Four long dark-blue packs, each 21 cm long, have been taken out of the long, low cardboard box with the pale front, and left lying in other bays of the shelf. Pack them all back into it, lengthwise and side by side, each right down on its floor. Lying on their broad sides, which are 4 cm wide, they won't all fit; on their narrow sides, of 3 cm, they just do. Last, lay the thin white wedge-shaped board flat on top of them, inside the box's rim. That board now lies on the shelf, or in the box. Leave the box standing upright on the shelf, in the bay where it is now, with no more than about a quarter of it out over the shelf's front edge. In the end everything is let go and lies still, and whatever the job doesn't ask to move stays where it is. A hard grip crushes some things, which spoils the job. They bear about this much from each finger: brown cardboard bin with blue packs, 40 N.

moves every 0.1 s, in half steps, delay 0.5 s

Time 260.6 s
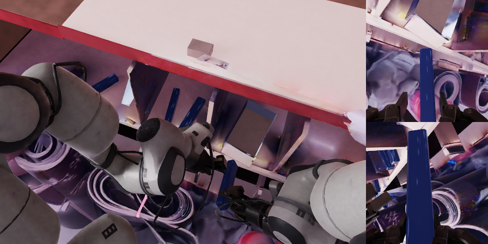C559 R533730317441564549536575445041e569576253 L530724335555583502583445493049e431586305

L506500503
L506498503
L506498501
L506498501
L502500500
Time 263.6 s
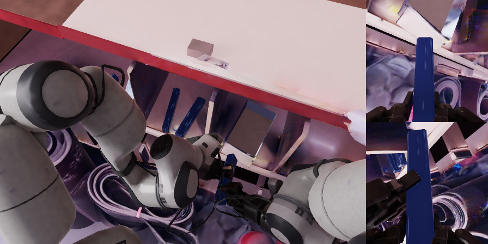C559 R533728320442562552536578448041e569576253 L539734334557582508582444494030e441597319

R504506496500500500519
R503506494500500500515
R533478468
R562448441500498498500
R591448428493488487500
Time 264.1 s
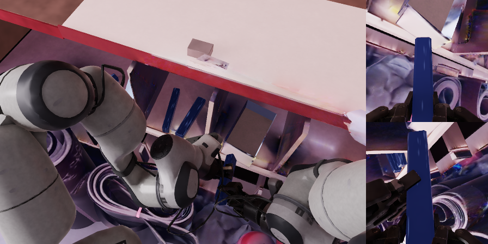C559 R533728320442562553536578448044e569576253 L539734334557582508582444494030e441597319

R611450424488482477500
R624452435482480464500 L526478517507506513490
R624454451479480456500 L557456530517514526490
R620450473481484448500 L580440550524522534490
R618448492484488441500 L592424569530530537490
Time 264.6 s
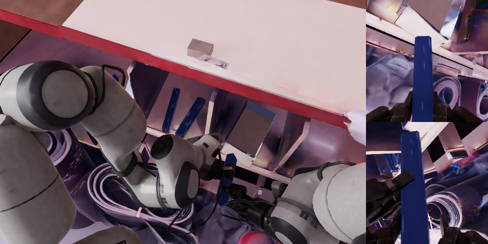C559 R538728315441564550538576448059e570574249 L539734334557582508582443494030e443596319

R615450508490492439500 L579424584534526535490
R608454517493492436500 L562430592533520529490
R605464525498492438500 L546448592528514521490
R608472531502492438500 L537468587524512518490
R614486536506490441500 L533492589522510516490
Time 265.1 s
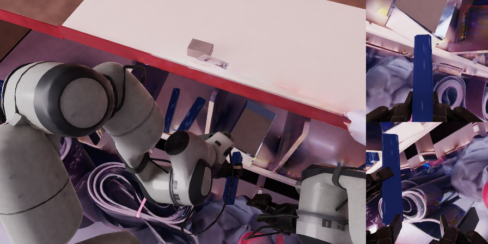C559 R562724305458585530566552445059e572569233 L550731338547588509587455481030e459589310

R621498540506488443500 L534508591522510516490
R627518541507486447500 L540528598526512517490
R629534543507486451500 L547546606530514519490
R623548546508486463500 L547572606533516523490
R616554550509484471500 L545588608537518524490
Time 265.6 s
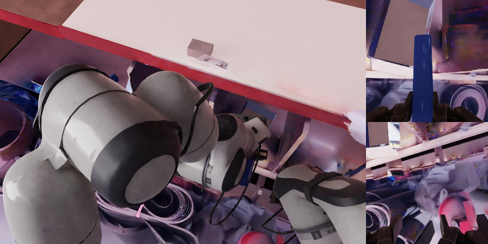C559 R579721307487596524583524449059e571568229 L559723351538590521589470466030e480582295

R602548556510486485500e608546595 L538590593535518523490
R591540559514490495500 L528586579530516521490
R558522558514494501500 L518556558522512514490
R532504555514494499500 L509528547513508509490
R511490551512494497500 L504502538508506503490
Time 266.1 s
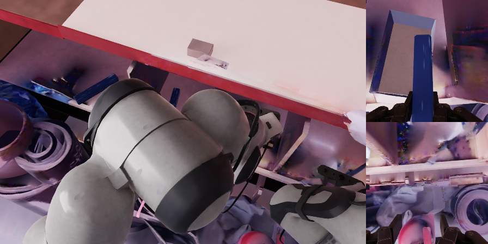C559 R601727309511596526591500460059e576571239 L566729365530589534589486457030e497589291

R499480548512494497500 L499488532504504504490
R497476547512494495500 L497484528
R500476542512496495500 L495486525
R504480534510498497500 L494490519
R504488520506500499500 L497496506
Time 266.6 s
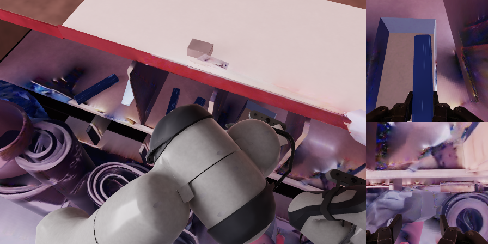C559 R612735310511596527592500462059e590576249 L570742371526587543587499451030e512602290

R505494508
R504496502 L501500494
R502498498 L501500494
L501498494
L500498496
